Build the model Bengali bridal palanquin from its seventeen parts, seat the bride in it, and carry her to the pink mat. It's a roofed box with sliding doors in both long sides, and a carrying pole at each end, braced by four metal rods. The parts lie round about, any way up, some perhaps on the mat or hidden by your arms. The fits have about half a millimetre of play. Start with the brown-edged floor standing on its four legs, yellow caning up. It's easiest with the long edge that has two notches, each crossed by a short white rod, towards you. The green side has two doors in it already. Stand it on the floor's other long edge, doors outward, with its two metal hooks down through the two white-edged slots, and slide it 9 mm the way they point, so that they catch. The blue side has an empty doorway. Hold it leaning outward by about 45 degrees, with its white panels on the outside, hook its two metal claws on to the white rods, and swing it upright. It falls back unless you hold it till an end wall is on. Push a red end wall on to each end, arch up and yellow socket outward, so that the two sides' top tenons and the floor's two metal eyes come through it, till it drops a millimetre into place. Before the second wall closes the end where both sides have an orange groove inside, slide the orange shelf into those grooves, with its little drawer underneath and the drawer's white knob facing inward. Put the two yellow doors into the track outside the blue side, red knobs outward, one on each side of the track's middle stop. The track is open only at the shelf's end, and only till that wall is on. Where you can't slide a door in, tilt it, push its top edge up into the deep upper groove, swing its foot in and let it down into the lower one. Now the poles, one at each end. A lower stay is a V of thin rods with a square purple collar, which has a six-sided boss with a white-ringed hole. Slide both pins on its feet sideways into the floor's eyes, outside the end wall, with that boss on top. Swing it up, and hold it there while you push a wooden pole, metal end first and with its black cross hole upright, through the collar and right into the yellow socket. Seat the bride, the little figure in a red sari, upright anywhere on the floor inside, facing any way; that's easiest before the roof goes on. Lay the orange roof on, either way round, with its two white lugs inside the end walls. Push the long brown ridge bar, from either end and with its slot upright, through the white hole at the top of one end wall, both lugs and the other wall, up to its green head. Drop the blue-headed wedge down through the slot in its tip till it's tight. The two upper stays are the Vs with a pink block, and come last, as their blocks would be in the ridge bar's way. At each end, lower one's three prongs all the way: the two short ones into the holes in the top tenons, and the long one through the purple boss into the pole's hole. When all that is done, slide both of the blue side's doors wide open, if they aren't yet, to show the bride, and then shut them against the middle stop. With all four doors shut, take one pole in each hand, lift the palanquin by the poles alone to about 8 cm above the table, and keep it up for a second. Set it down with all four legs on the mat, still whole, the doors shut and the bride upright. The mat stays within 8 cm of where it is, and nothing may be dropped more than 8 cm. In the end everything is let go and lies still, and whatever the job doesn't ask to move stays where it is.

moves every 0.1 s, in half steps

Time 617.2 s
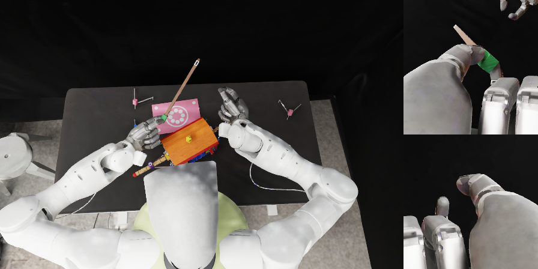C571 R523730375430481569472419449023e607716278 L470735347588468535512586550014e378709254

R522514500495504491500 L479502480495504503490
R522514500495502493500 L481502478496504501490
R518508501497502495500 L486502485496504501490
R516508501497502493500 L486506485496504501490
R520512502495502491500 L483504481496504501490
